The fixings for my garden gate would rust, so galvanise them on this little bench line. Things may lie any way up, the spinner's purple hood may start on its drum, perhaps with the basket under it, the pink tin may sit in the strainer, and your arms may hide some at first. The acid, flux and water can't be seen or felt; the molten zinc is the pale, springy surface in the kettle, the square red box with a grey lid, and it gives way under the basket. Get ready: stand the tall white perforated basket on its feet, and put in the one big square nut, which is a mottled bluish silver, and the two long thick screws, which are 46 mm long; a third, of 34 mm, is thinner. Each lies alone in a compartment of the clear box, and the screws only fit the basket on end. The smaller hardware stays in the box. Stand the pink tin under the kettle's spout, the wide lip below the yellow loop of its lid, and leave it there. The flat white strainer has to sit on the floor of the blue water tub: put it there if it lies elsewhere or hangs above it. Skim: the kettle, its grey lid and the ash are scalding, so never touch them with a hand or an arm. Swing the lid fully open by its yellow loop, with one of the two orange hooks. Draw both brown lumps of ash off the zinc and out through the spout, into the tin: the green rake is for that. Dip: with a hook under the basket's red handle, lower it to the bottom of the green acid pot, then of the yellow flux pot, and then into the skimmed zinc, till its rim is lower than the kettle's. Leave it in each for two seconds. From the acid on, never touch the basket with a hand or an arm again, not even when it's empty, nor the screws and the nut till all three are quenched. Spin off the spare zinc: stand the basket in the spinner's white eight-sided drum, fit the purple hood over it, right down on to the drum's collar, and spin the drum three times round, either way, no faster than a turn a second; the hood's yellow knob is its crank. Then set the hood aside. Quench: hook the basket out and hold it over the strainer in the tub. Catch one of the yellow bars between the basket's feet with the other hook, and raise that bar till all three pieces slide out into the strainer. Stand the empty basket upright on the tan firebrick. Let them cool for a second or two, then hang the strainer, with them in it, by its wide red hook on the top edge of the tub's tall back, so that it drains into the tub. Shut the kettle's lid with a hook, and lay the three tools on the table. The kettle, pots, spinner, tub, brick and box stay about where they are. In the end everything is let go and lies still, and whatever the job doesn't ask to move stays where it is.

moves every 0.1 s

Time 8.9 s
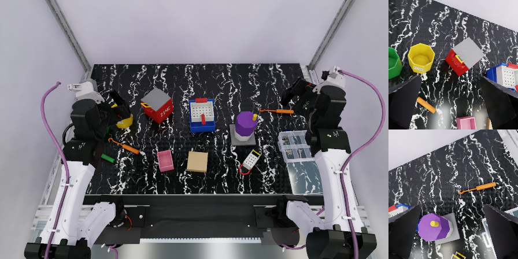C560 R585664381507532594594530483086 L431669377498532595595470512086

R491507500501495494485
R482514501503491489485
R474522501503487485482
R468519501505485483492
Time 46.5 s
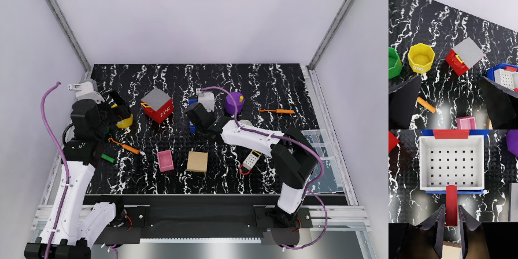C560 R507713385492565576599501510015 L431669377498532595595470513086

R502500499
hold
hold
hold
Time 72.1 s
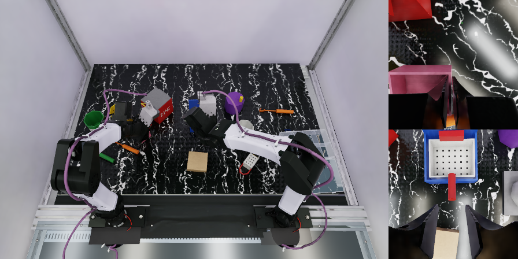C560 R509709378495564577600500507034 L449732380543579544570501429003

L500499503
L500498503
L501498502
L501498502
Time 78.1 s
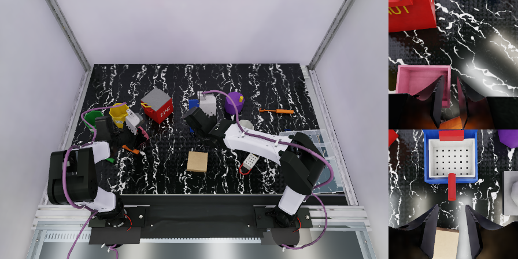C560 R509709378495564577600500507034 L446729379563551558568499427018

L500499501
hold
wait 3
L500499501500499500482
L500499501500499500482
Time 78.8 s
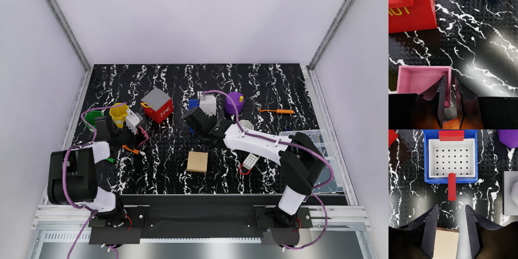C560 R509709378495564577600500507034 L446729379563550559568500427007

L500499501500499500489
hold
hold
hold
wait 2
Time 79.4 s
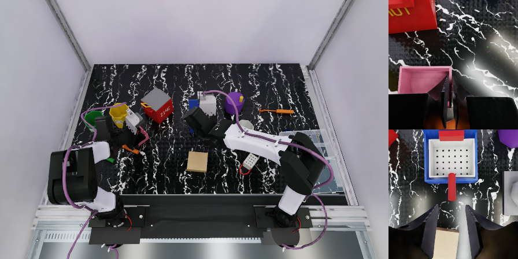C560 R509709378495564577600500507034 L446729379563550559568500427003

hold
hold
L499490504
L500480507501499500498
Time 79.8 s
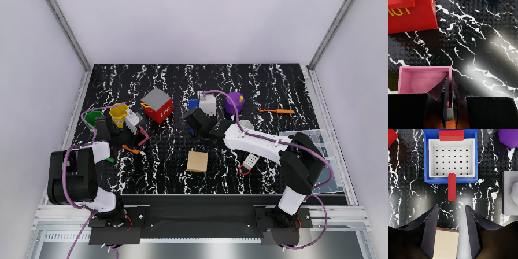C560 R509709378495564577600500507034 L446729379563550559568500427003

L503480517502496500498
L506481528503494500498
L509488531502494500498
L508493532502494500498
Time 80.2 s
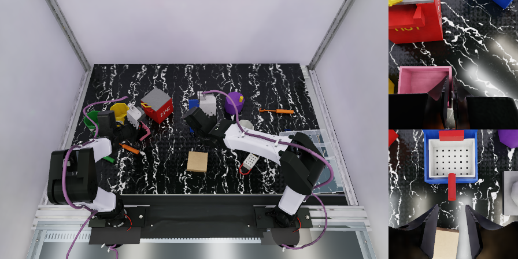C560 R509709378495564577600500507034 L448725383562550561570500429003

L503495525501495500498
L503495523502495500498
L503494522503496500498
L504495520503497501498
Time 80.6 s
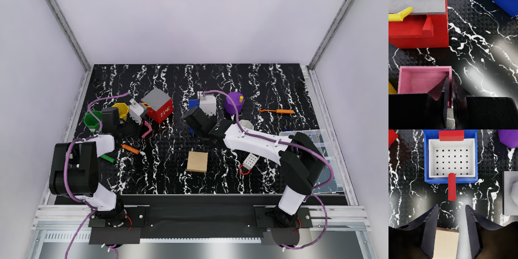C560 R509709378495564577600500507034 L449726388559551563574498432003

L503495520503498501498
L502494519503497501498
L503494519503497500498
L503495517503498500498
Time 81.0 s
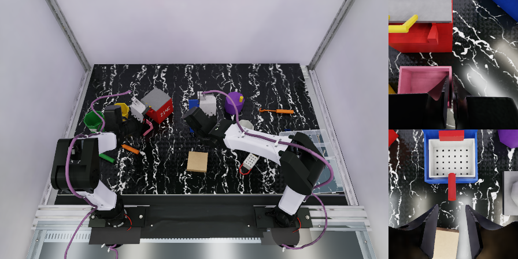C560 R509709378495564577600500507034 L450726391557551564575499434003

L501496512
L499497508502499501498
L499496507
L499497506
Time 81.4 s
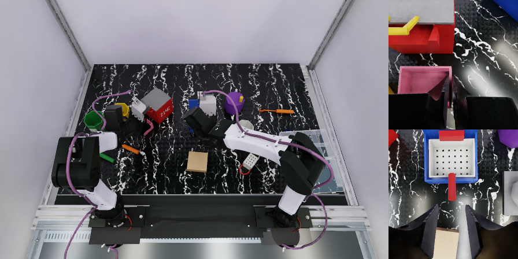C560 R509709378495564577600500507034 L450727392557551564576498435003

L499496506
L499496506
L500496506
L500496506
L500496506
L500496506
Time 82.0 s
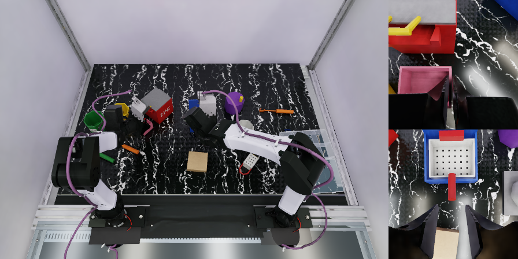C560 R509709378495564577600500507034 L450727392556551565576499435003

L500496505
L500498503
hold
hold
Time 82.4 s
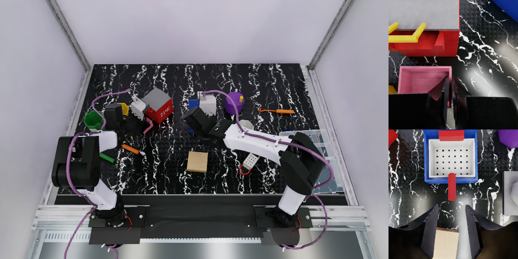C560 R509709378495564577600500507034 L450726393556550566576500435003

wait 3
L503501502500501500497
L506501504499502500497
L508501506
L508500507500503500497
L506502505
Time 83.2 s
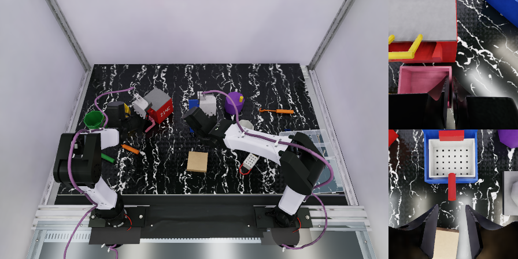C560 R509709378495564577600500507034 L452726396558550564574500433003

L504504504
L504505503498501500497
L503504503
L501502502
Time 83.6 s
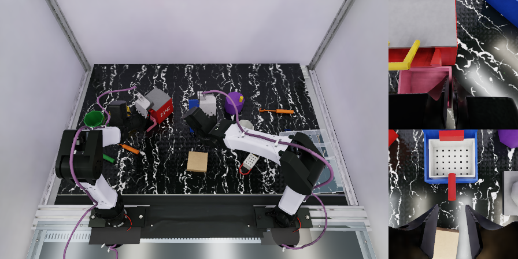C560 R509709378495564577600500507034 L453727397558551563574499432003

hold
L499501499499500500517
L499501499499500500516
L499501499499500500515
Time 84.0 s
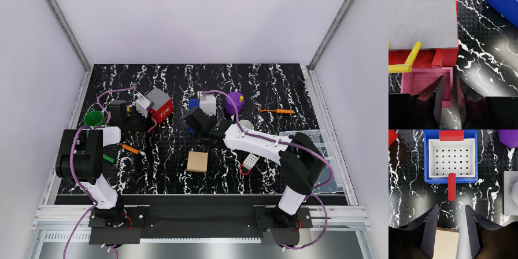C560 R509709378495564577600500507034 L454727397558551563574499432017

L499502498
L499502497
L499502497
L499502497
L500502497
L500502497
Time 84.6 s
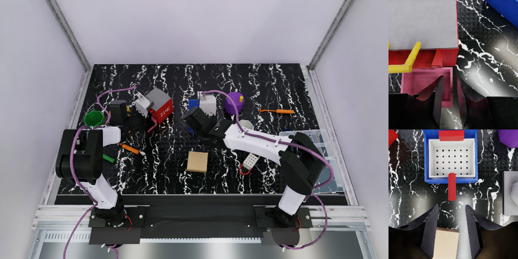C560 R509709378495564577600500507034 L454727397558551563574499432018

L500502498
L500501498
hold
hold
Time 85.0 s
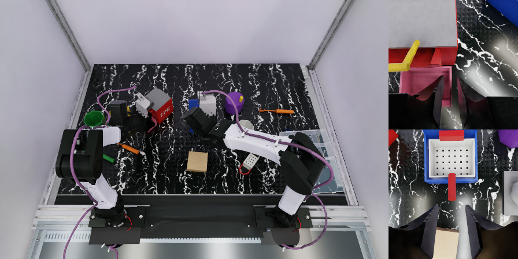C560 R509709378495564577600500507034 L454728397558552562574498432018

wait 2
R506504498498493495500 L498498496501500500500
R511508495496486491500 L496496493502499500500
R514509492496480487500 L494493491
R515505491496477486500 L493491490503498500500
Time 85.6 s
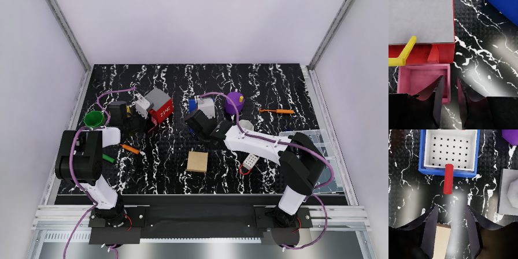C560 R511714375493569572598491518034 L453727395558552563574499433018

R515496494498476487505 L490487491504497500500
R514492495498476488505 L490487489504497499500
R517495493497475487506 L488488487504497500500
R519499490496475486500 L487488485504496500500
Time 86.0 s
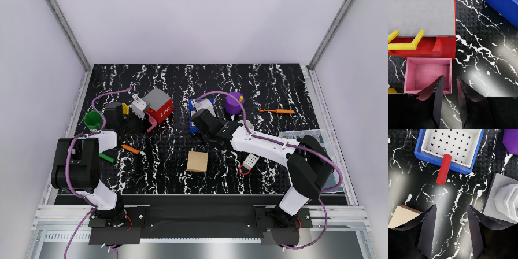C560 R515713374486572568590480539040 L451723393557549566576501434018

R520502488495475485500 L484485482506495500500
R521502488495475484500 L482483479508494500500
R520502488496475484506 L479482476508493500500
R521502488496475485506 L479481476509493500500
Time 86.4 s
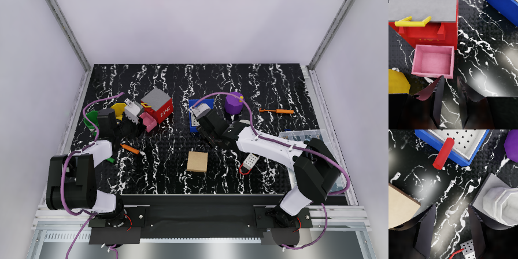C560 R519714371483576562578472556042 L446719388553545571579505438018

R522502488495475485506 L486485486507495500500
R522502488495475485500 L494492493504498500500
R521502488495475484500 L499500498
R521504487494474484500 L500504498
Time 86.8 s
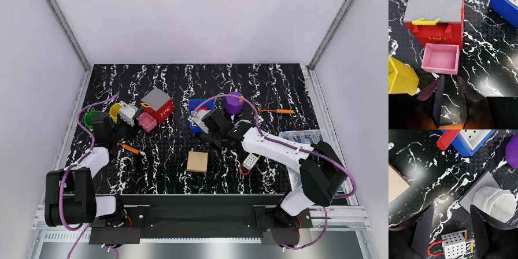C560 R524714369481581555559464572047 L443714385550540577581510442018

R522504486494474484500 L500504498
R523504486494475484500 L500504498
R523504485494475484507 L500504498
R522504485494475485507 L500504498
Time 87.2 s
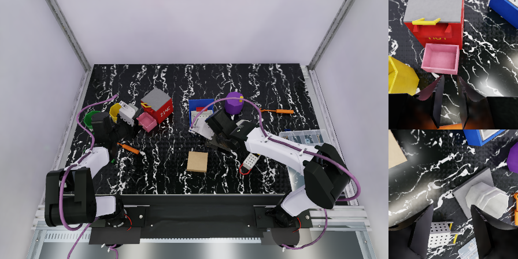C560 R529715366482586548536461585049 L443714385550540577581510442018

R521505485493475485508 L500504498
R522505485493475485500 L500504498
R522505485493475485505 L500504498
R522505485493475485500 L500503498
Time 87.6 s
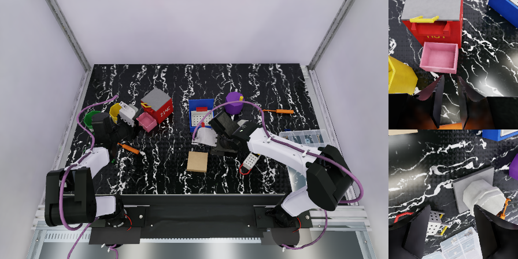C560 R534716363485591539507462592058 L443715385550541576581509442018

R522505484493475485500
R522505484493475485500
R522506484492475485500 L500498501
R523506484492475485500 L500498501
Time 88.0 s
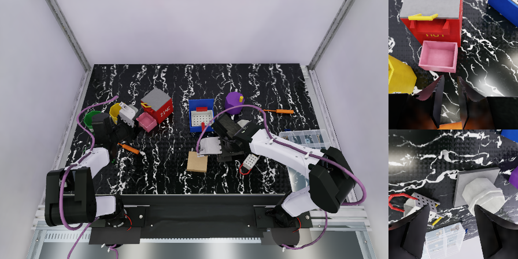C560 R539717360490594532481466592059 L443715384550541576581509442018

R523506484492475484500
R523506483492475484500
R525505484493476484500
R526505485493476483500
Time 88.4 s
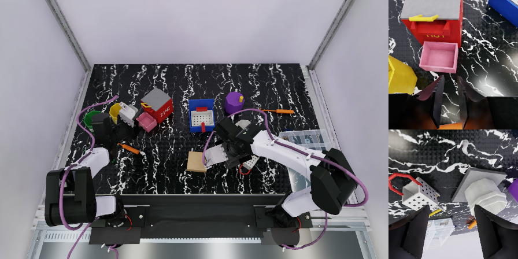C560 R543718357497596526457475587059 L443715384550541576581509442018

R526505484493476483500
R525505484493475483500
R524505484493476483500
R523504484493477484500
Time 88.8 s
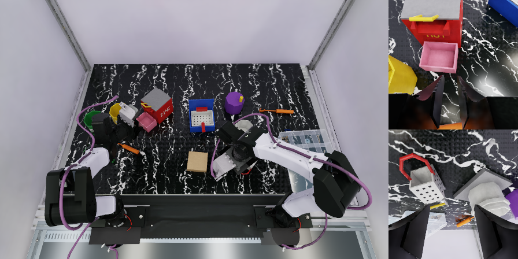C560 R548719354504597522437485576059 L443715384550541576581509442018

R519503486494482486500
R518503487495486488500
R517503487495489490500
R517503486495491490500
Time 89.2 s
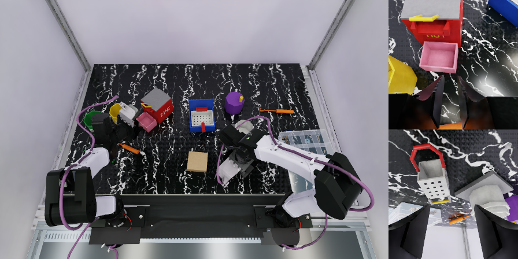C560 R551720353509597521427492568059 L443715384550541576581509442018

R517503486495492491500
R516502487496493491500
R513502489496495493500
R510501490496497495500
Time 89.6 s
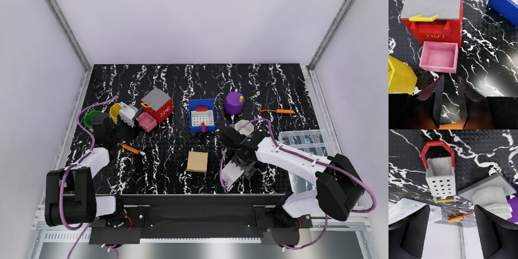C560 R553720352513597521424496564059 L443715384550541576581509442018

R508501491496498496500
R508501491496498497500
R508501492496498497500
R507501492497499497500
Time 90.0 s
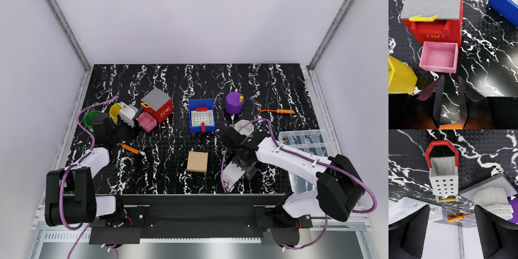C560 R553720351514597520423498563059 L443715384550541576581509442018

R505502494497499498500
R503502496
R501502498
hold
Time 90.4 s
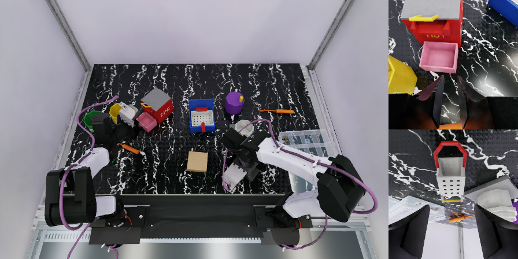C560 R555720350516597518422501563059 L443715384550541576581509442018

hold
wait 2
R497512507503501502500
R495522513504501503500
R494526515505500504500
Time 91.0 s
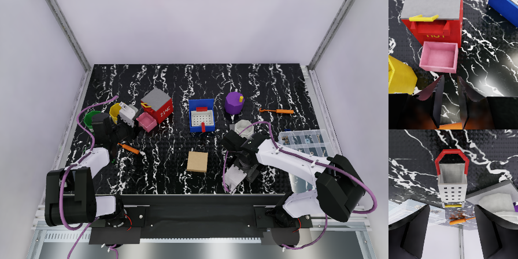C560 R555724349516597518422501562059 L443715384550541576581509442018

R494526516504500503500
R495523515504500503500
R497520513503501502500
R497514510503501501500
